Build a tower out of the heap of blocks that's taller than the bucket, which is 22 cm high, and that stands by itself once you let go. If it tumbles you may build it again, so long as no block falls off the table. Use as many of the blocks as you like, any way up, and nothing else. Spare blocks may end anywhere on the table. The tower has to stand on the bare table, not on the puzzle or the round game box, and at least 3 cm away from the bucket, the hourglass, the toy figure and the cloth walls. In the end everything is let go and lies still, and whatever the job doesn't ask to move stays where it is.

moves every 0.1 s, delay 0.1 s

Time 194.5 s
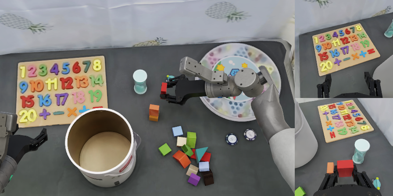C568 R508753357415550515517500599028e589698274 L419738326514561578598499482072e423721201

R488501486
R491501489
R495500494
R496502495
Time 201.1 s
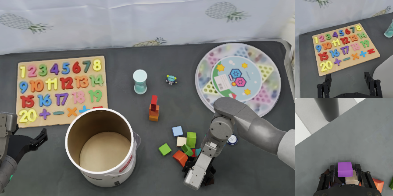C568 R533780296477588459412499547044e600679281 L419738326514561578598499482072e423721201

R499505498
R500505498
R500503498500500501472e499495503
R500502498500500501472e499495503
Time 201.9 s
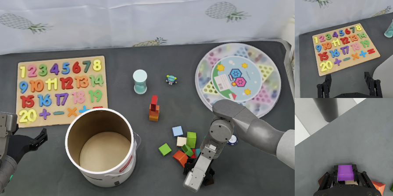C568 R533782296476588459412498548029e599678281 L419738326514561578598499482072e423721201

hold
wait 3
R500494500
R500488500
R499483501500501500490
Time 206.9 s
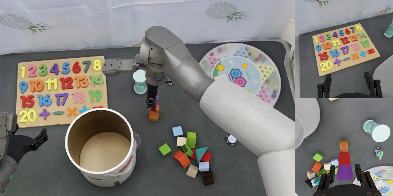C568 R503746350496600499518502598043e554657292 L419738326514561578598499482072e423721201

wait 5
R501494500500500500507
R501488500500500500507
R501482501
R501480502
R501478501501497500500
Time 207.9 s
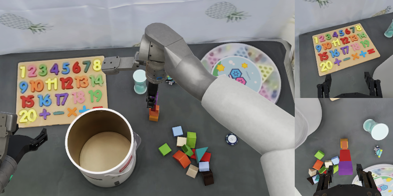C568 R503740350496600498517503598050e556654293 L419738326514561578598499482072e423721201

R502477501502493499500
R505479492504483498500
R508482483505475497500
R509487478505472497500e527469497
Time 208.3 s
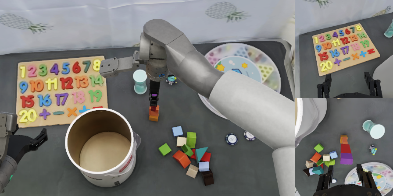C568 R505733346499600502494498600050e562646293 L419738326514561578598499482072e423721201

R509491477506472497500e525470495
R511497476506472496500
R510502475506472497500
R508509477505472497500
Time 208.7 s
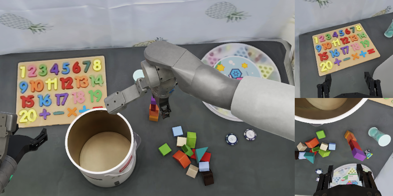C568 R508732337500599511454490588050e571637291 L419738326514561578598499482072e423721201

R508513478505472496500
R507517480505472497500
R507519481505472497500
R507520484505473497495
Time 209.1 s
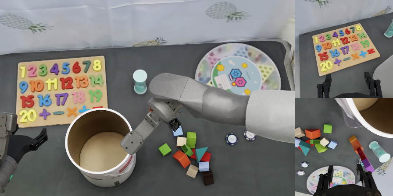C568 R511739330499598519421487560050e576634290 L419738326514561578598499482072e423721201

R506521484505472497495
R506522485505472496495
R505523485504473496500
R504523486504473497500e508511501
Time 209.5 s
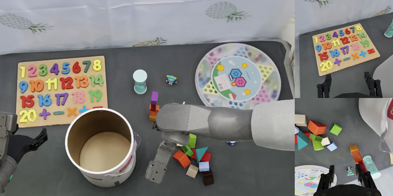C568 R513748324494596526403488521044e578635290 L419738326514561578598499482072e423721201

R505524486505472497500e511515502
R504526484504473497500
R504526485503473496500
R503526487504473496500e507518502
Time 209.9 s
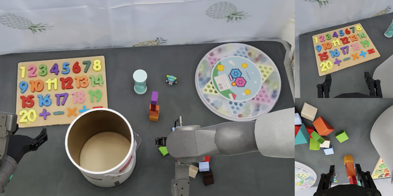C568 R514756321487595530402492484044e580638291 L419738326514561578598499482072e423721201

R503527489504473497500e512524502
R501523489501480498500
R501517494501486498500
R499511499502491499500e509517499
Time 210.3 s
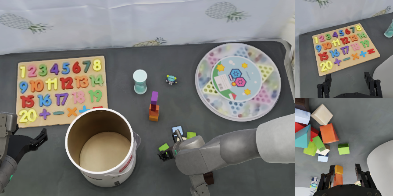C568 R514766317480594529415499448044e582645291 L419738326514561578598499482072e423721201

R500510499501494500500e515521498
R499506499
hold
R498498501
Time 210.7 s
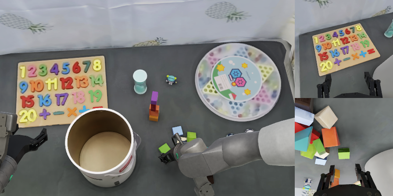C568 R515769317479593529418500443044e584650291 L419738326514561578598499482072e423721201

R498498500
R499499501
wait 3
R499506502500500500494
R498513504500500500494
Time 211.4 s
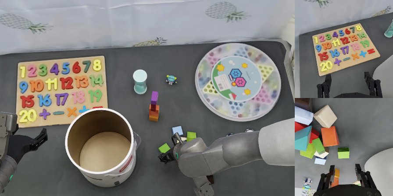C568 R515770318479593529417499444042e584651291 L419738326514561578598499482072e423721201

R497519504e501524500
R498520503499499499500e504528499
R498519502
R498512502
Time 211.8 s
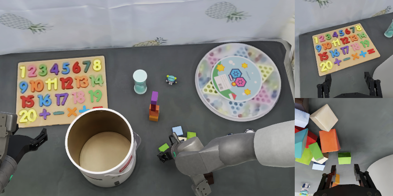C568 R514777320479594529418499443038e584658291 L419738326514561578598499482072e423721201

R497509501
R497509501e503514498
R498509501e504516497
R499509500
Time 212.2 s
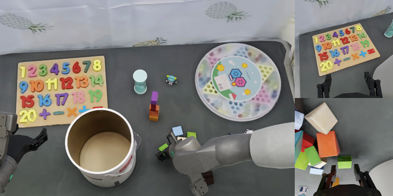C568 R512780320479594528418499443038e584662291 L419738326514561578598499482072e423721201

R500505500
R499504500
R498506501
R498506500
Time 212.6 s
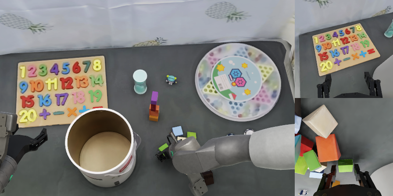C568 R512782321479594529418499443038e584665291 L419738326514561578598499482072e423721201

R498504499e502508498
R499502499499500500477e503507498
R500502499499501501477
R501501500500500500486
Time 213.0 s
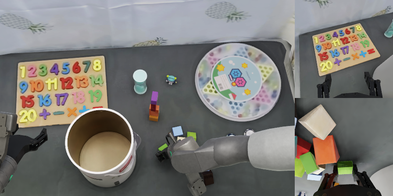C568 R512783321479594528418499443029e584667290 L419738326514561578598499482072e423721201

R501501499500500500487
R500501499500500500487
R500501499500500500487
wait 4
R500494500
R500488500
R500482501499501501490
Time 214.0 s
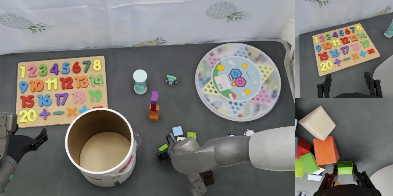C568 R512782320479594528418499443029e585666290 L419738326514561578598499482072e423721201

R499478502498502502490
R498477505492510506490
R497476507486517510490
R498477511484519512490
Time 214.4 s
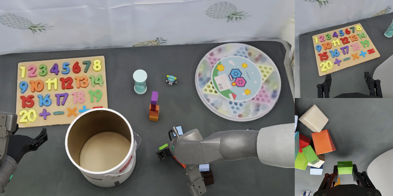C568 R512774320475595517411485456029e589663289 L419738326514561578598499482072e423721201

R499479512484520513490
R499480512484521512490
R499481510484520512490
R499482510484520512490
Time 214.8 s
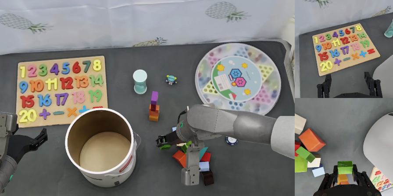C568 R511767322463593503408464486029e595663287 L419738326514561578598499482072e423721201

R500482510483520512490
R500482510483520512490
R500483511484520511490
R500483510483519511490
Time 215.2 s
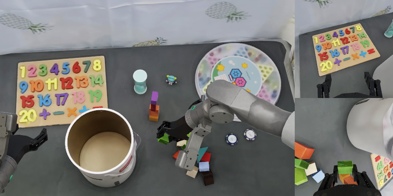C568 R510758325445583492419450530029e599665285 L419738326514561578598499482072e423721201

R499483509483519512490
R500483510484520512490
R501483509483520512490
R501483510483520511490
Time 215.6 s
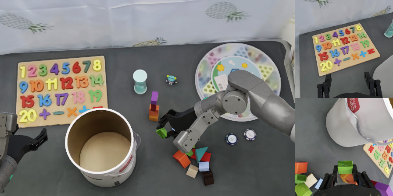C568 R509752327431571489438449560029e602667283 L419738326514561578598499482072e423721201

R500484510483520511490
R499483508483520512490e512512488
R501484508483520512490e513512486
R499483507482519512490
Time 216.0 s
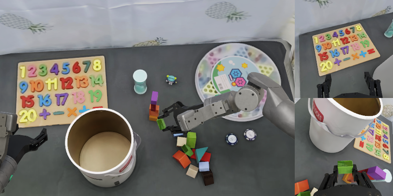C568 R508744332416554496473464589029e608671278 L419738326514561578598499482072e423721201

R499483507483519512490
R499482507483519512490
R499483506482519512490
R499486505487515509490
